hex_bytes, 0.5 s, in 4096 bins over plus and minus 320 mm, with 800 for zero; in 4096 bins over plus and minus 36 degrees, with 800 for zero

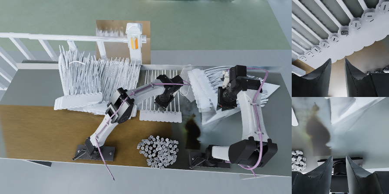R 379 760 371, 3 97 24, 99 0 -14, 23. L 93 901 435, 7 99 7, 77 -1 -64, 22. Camera 969, 1 87 49, 100 -1 0

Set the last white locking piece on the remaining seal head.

800800800800800800BD27E38167A08AC89B5FEBEE
